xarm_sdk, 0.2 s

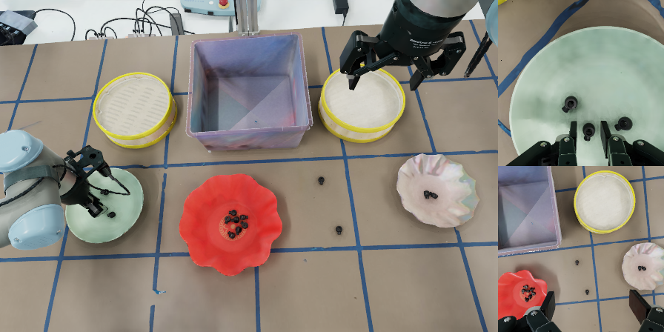R 505 -217 368, 8 0 -100, -9 -100 -1, 89. L 440 397 22, 0 0 -100, -71 -71 0, 31. Camera 187 -18 791, 41 3 -91, -3 -100 -5
right.set_servo_cartesian([505.2, -217.3, 368.1, -179.6, -4.5, -5.1])
right.set_gripper_position(850)
left.set_servo_cartesian([440.5, 397.2, 21.9, -179.9, 0.1, -45.0])
left.set_gripper_position(292)

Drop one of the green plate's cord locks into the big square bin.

left.set_servo_cartesian([440.5, 397.0, 21.6, -180.0, 0.1, -45.0])
left.set_gripper_position(267)
